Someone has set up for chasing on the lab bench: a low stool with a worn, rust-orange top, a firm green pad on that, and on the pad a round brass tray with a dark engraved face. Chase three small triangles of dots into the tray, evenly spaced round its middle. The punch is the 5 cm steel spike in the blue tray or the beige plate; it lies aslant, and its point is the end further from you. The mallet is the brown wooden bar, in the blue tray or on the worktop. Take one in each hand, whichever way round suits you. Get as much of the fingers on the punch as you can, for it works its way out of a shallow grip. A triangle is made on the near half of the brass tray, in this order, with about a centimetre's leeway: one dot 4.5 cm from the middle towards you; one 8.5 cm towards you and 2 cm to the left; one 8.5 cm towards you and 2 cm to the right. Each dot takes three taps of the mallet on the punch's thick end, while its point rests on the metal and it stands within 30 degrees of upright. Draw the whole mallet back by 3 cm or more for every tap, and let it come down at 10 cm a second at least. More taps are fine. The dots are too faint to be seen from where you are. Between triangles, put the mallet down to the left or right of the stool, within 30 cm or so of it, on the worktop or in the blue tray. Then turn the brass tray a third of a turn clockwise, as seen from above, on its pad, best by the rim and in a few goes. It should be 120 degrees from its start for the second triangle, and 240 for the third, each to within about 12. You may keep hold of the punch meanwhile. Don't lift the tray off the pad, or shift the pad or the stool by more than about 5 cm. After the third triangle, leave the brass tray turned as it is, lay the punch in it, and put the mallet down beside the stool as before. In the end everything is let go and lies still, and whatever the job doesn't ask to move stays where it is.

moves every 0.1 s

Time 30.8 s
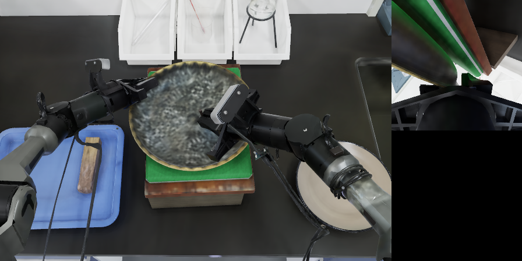C562 R500659345426549546450504414005 L470671375570530565434561543014

L481465513503494494517
L469447519503489491500
L462451502502477490500
L457459484502466490500
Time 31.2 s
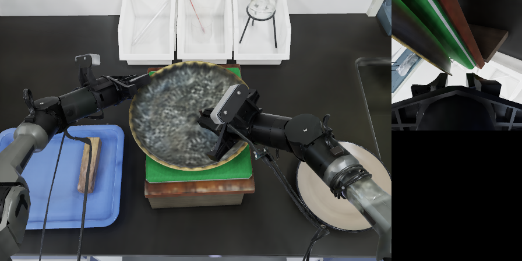C562 R500659345426549546450504414005 L464669375565533568430561538031

L464468474503462492500
L472474473503464492500
L478477477503469493500
L481479480503473493500
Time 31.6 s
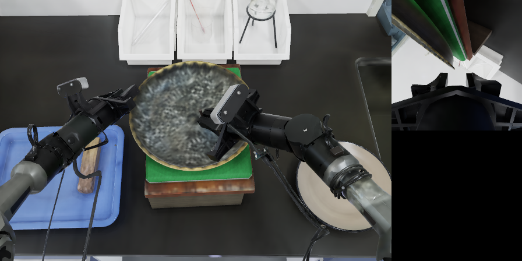C562 R500659345426549546450504414005 L459666365544532584422560518031

L483481483503476493500
L485483484503478493500
L486485484503480494500
L486486484502481495500
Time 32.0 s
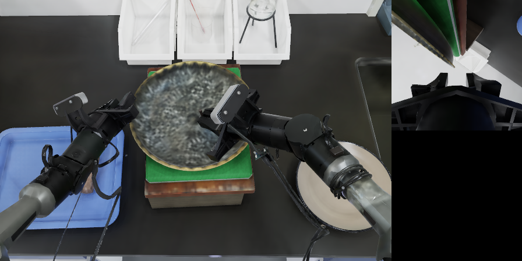C562 R500659345426549546450504414005 L457666359527531591420559503031

L487487484502482496500
L488490483501482496500
L490492481501482496500
L491492479501482496500
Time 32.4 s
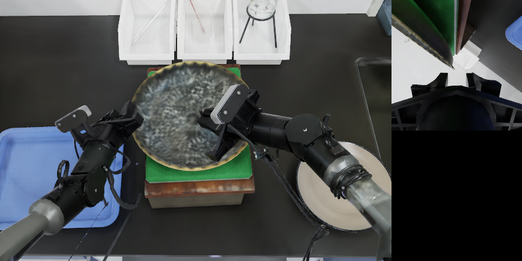C562 R500659345426549546450504414005 L457666353512533594420559490031

L493491476502480497500
L495493473501478498500
L497494469501475498500
L498496465500473498500
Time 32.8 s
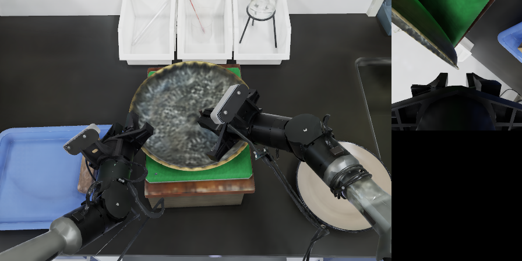C562 R500659345426549546450504414005 L460665344493531595423559475031

L496496475500480498500
L494498487499488499500
L494501496498495500500
L497502499
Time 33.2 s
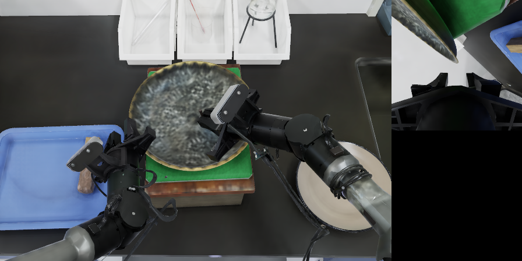C562 R500659345426549546450504414005 L459663340481530593428560466031

L498502499
L498502499
L499502499
hold
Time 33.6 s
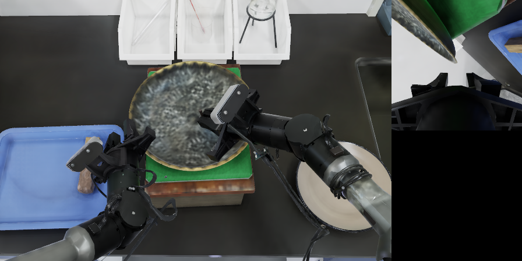C562 R500659345426549546450504414005 L459663339480531593428560465031

hold
hold
hold
L502506506
L505512511501500500500
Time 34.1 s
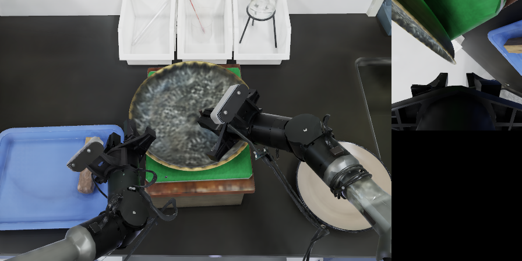C562 R500659345426549546450504414005 L459665340480532593428559464031

L510515513
L514515512
L511509508502499498492
L508504505502499498492
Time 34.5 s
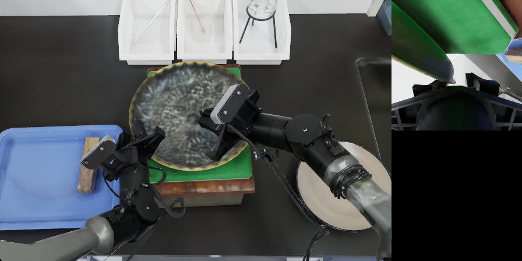C562 R500659345426549546450504414005 L462670343480532592428559464028

L505499502502499498472
L503498501502500499475
L497497509502506499490
L493499516502513500492
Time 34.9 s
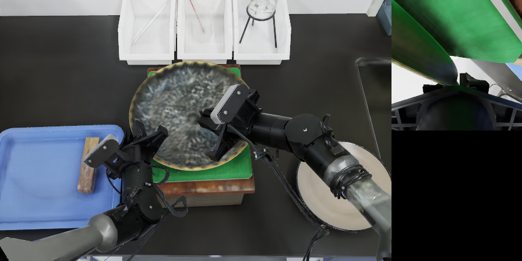C562 R500659345426549546450504414005 L464670344481531593428560465008

L493498521502519500492
L493497522501520500492
L494497520501518500492
L495495518502517500492
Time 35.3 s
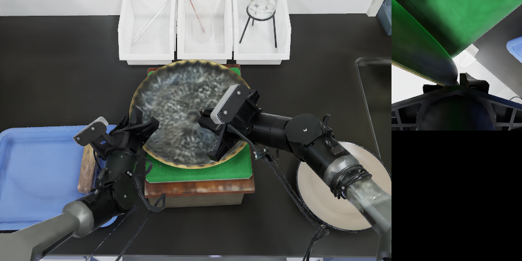C562 R500659345426549546450504414005 L463670353504530595423561484008

L497494515502515499492
L499493515502514498493
L500492515502513498493
L502491515502513498493
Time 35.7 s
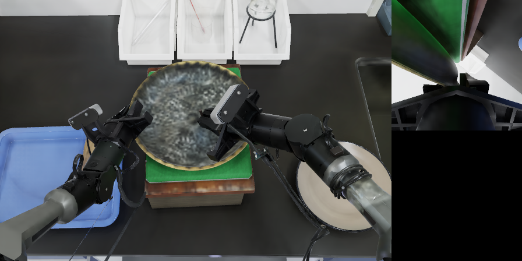C562 R500659345426549546450504414005 L463670358521529593422562498008

L503491515502513498493
L503490515502513497493
L504489516502513497493
L504489517502514497493
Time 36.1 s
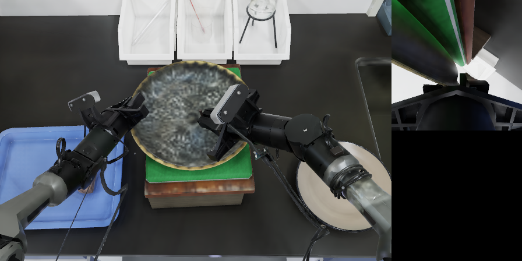C562 R500659345426549546450504414005 L463670364536530589422562511008

L506487518502515496493
L508486519502516496493
L513484520503519496493
L517482522504522496493
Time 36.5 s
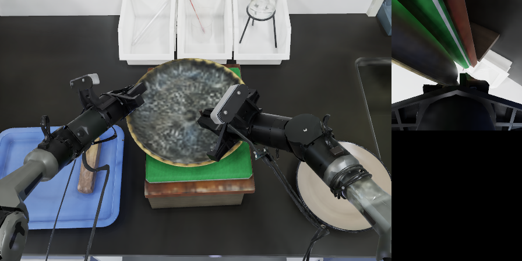C562 R500659345426549546450504414005 L464670370550530581425562523008

L521478521504523496493
L521476521504523495493
L512476515504514495525
L503476509504505495525
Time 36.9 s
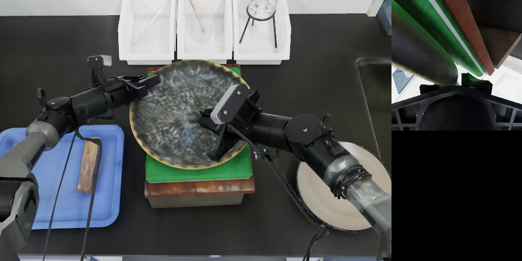C562 R500659345426549546450504414005 L472671376573530562435561546022

L494471509503498494517
L488463513503494491500
L480451519503493490500
L473441524503492490500
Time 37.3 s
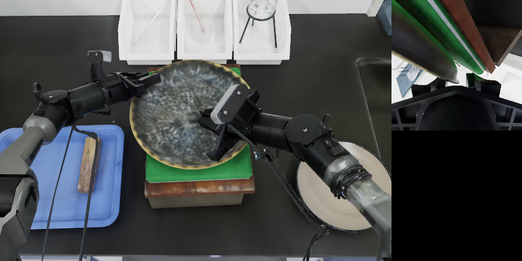C562 R500659345426549546450504414005 L470668378574531560436559549031

L477446520503492490500
L485456513503492490500
L492465508503493490500
L496467507503493490500
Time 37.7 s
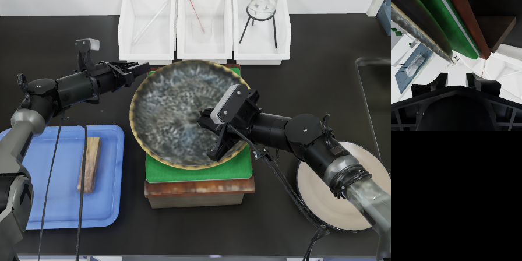C562 R500659345426549546450504414005 L466664381574531560436559548031

L496467508503493490500
L496467508503492490500
L496469508503493490500
L496472507503494492500
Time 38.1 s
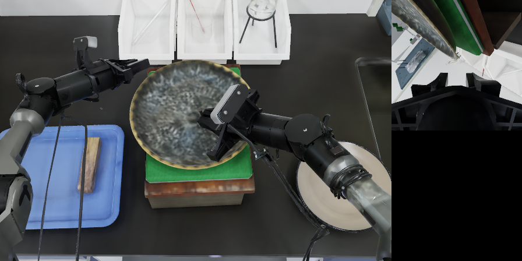C562 R500659345426549546450504414005 L465661382573527562437561547031

L496479506502495493500
L497487504501496495500
L498494503500498497500
L499499501
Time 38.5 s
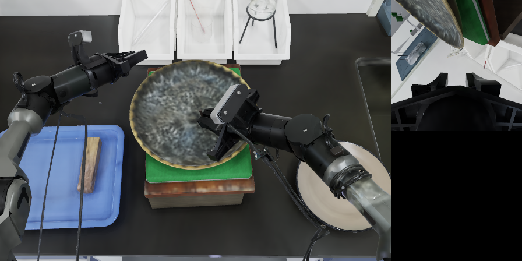C562 R500659345426549546450504414005 L465657383572523566438563546031

hold
hold
L489506486501491504500
L477511472502483507500
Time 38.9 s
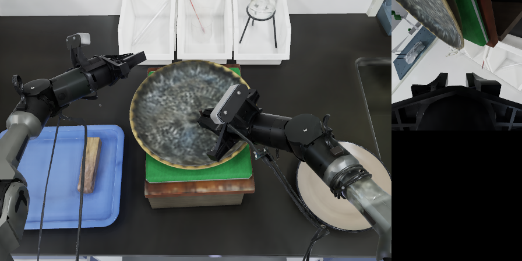C562 R500659345426549546450504414005 L463657380568524569435563542031

L462520454503474516500
L454526442504470524500
L452535437499472532507
L452543437494476536507
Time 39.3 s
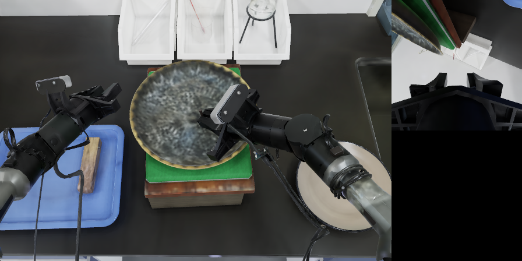C562 R500659345426549546450504414005 L447663361532536588411543515035

L458554442484484536514
L463564446477491535511
L470572453468498529519
L475570463468502525515
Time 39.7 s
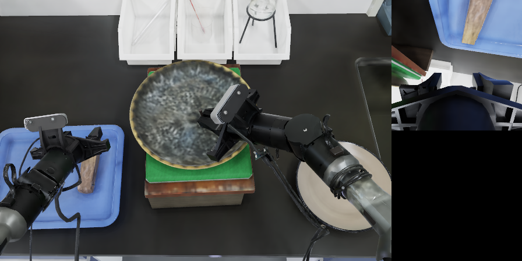C562 R500659345426549546450504414005 L433679342502563577401513492057

L486557474473506517507
L493553483473510511505
L494554490472510508500
L495541496480510508500
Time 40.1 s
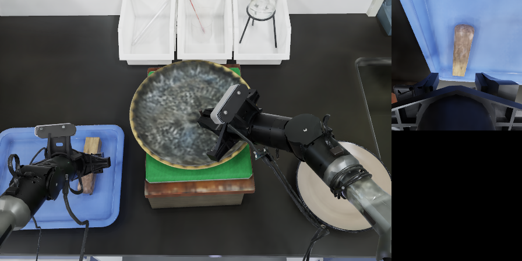C562 R500659345426549546450504414005 L432692335501583555400505494065

L495528498489507507500
L495518501495506506500
L495514502497505506500
L495514502497505506500
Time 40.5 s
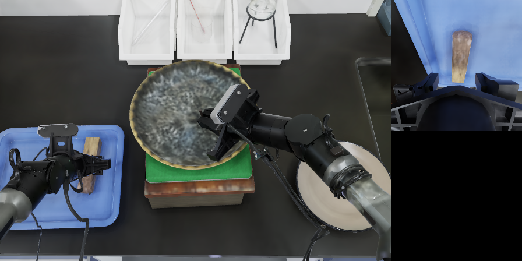C562 R500659345426549546450504414005 L431695334501586551400504495065

L494515501497505506500
L495512501498505506500
L496506502500504504500
L498502502501502503500
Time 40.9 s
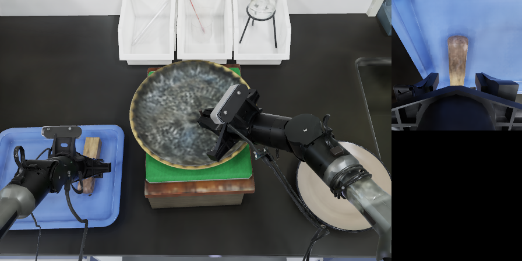C562 R500659345426549546450504414005 L430698334500587549400500499065

L499500502
hold
hold
hold
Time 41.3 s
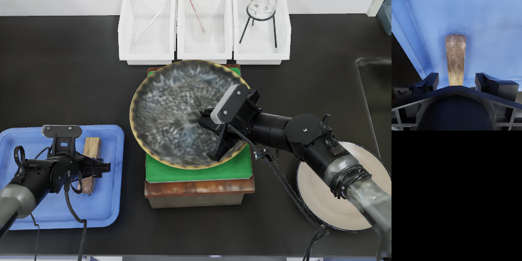C562 R500659345426549546450504414005 L430698335499587550400499499065

hold
R492507500499498499496 L501509503
R485514499498496499496 L501517507
R479519499497495498496 L501523510
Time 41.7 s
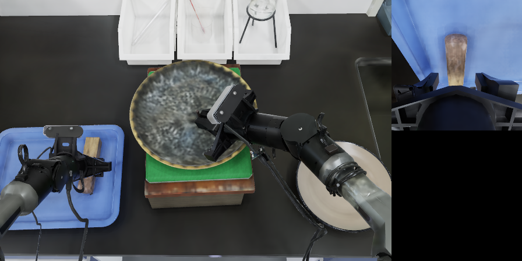C562 R499661346426550545450504413005 L430700336499587550400499499065

R477521497496495498496 L501526510
R484512498498496499496 L501522508
R492504499 L501518505
R498499500 L501510502501501500460
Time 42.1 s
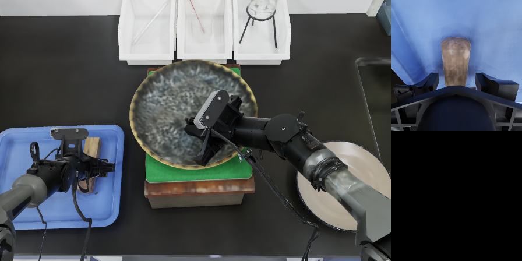C562 R493667345425553539455501411005 L430709339499587549400499499058

R499497500 L501504500501501500460
R499497499 L501500499501501500460
R500497499 L501499499500500500465
R500498499 L501499499500500500465
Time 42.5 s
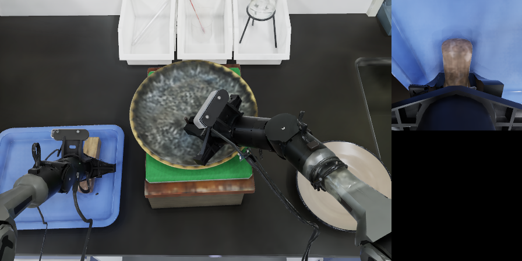C562 R493667345425553539455502411005 L430709339499587550400499499036

R500498499 L501499499500501500465
R500498499
R500498499
L500482499504500499490
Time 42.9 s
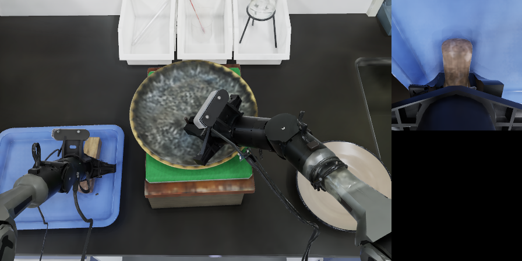C562 R493667345425553539455502411005 L430709339499587550400499500036

L501464499509500499490
L507439501512502499490
L512421504513503498490
L520412504511506497490
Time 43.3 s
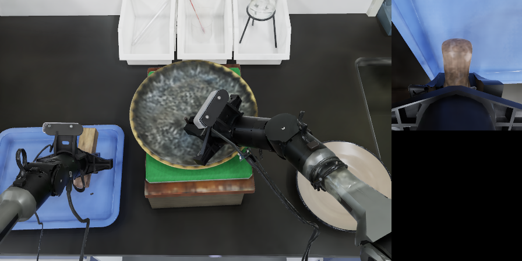C562 R493667345425553539455502411005 L432692338501581558400500502036

L525406505510508496490
L537409505506512495490
L546413504504516494490
L560427503500522494490
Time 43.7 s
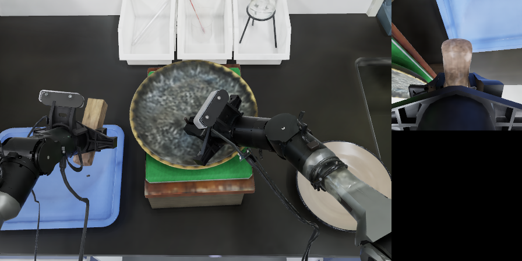C562 R492667345425553539455502411005 L444665341513577562401504516036

L570438502497526494490
L579454502494529494490
L583469502491530495490
L577480501492528496490
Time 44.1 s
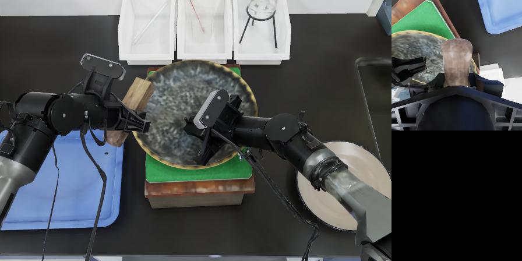C562 R492667345425553539455502411005 L468651343534580549411511545036

L569484500493525497490
L544487498496516497490
L523488497499508496490
L509488496500503496490
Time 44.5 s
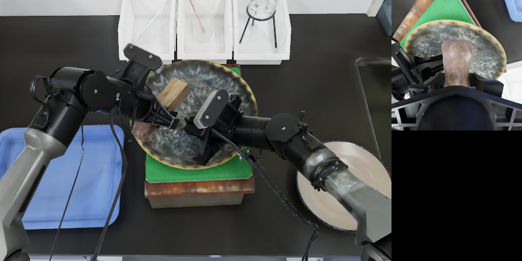C562 R492667345424553539455502411005 L481651344541583538420514558036

L505487497501502496490
L505487497501501496490
L505487497501501496490
L504489498501501497490
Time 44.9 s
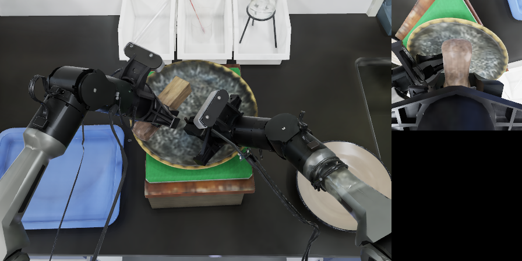C562 R492667345424553539455502411005 L482650344543582538420515558036

L503492498
L501494499
L500497499
L500498499
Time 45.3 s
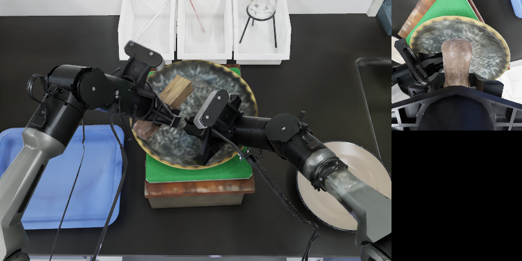C562 R492667345424553539455502411005 L482648343544582538421516559036

L499498500
L499498500
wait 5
R500510500498500499496 L505514498499500500490
R500519500496500497496 L509528496498500501490
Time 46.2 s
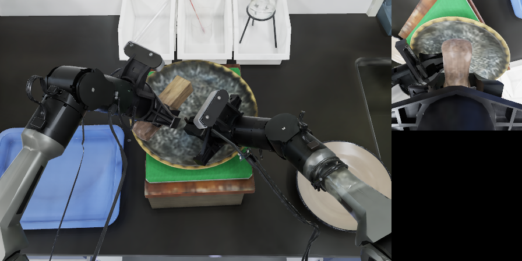C562 R493667345425553539455502411005 L483650343544582537421516559036

R501521500497499496496 L512538496
R502523499497499496496 L515541497498500501490
R501518499497500497496 L516541497
R500513499497500498496 L516542497
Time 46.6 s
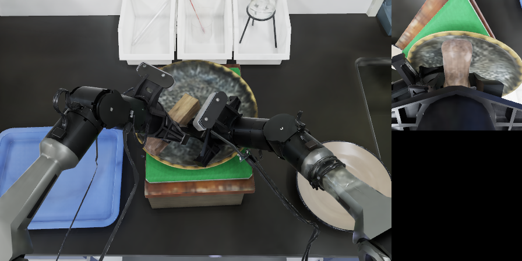C562 R493669345425555538456503410005 L486661341544583536421516559036

R500511499497501499496 L498492505502500499490
R500509499 L481443510503500499490
R500511499 L485462504499501501490
R500512499497500499496 L495496501
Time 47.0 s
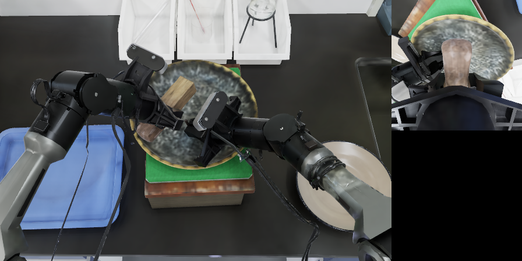C562 R493669345425555538456502410005 L484649343546580539421516559036

R500513499497500498496 L506533496496500503490
R500514499497500498496 L512547494495501504490
R500512499497500498496 L514547497498500502490
R500511499 L514547499
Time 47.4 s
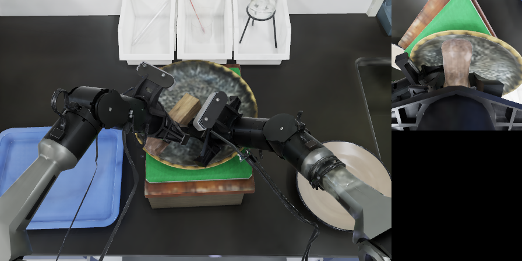C562 R493669345426555538456503410005 L486659340544583535421517559036

R500510499497500499496 L497495507502499500490
R499509499 L480443512503499499490
R499511499 L485462506500500501490
R500512499 L494496501499500502490
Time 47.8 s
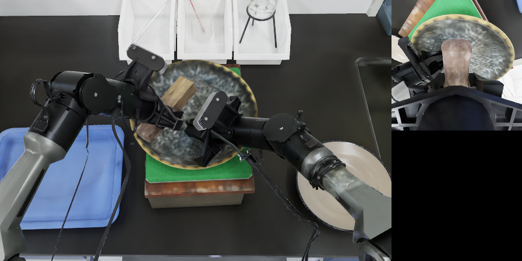C562 R493669345426555538456502410005 L484649343546580539421516560036

R500513499 L506533496496500503490
R500514499 L512547495495500504490
R500513499 L514548497498500503490
R500511499497501499496 L514548499
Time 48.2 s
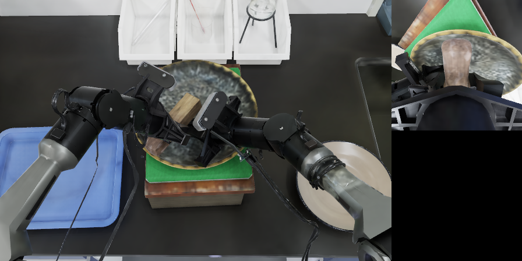C562 R493669345425555538457503410005 L487659340544582535422517560036

R500500499499502502496 L496496507501498500490
R499487499500502504496 L479443513503498499490
R493485487501499503496 L474449495
R488486475501496503496 L473470480
